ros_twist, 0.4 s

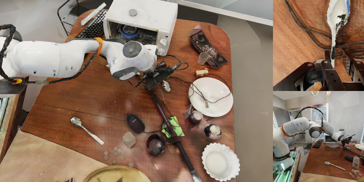R 864 126 35, 43 20 -88, -82 -33 -47, 26. Camera 711 -364 836, 3 45 -89, 100 -7 0

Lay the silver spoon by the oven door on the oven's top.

twist: {linear: {x: 0.011, y: 0.004, z: -0.019}, angular: {x: 0.00, y: 0.00, z: 0.00}}
gripper: {position: 0.026}
